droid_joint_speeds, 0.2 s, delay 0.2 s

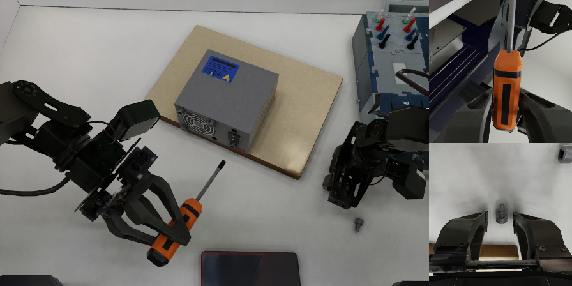R joints 11 17 49 23 20 105, 276 -201 16, 7 16 -98, -91 42 0, 30. L joints -19 -13 48 -59 85 18, 113 62 265, -51 -73 -46, 2 -54 84, 24. Camera 22 -6 677, 44 4 -89, 2 -100 -4

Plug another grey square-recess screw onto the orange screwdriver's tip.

[-0.01, 0.00, 0.00, 0.00, 0.00, 0.00, 0.58, 0.00, 0.00, 0.00, 0.00, 0.00, 0.00, 1.00]
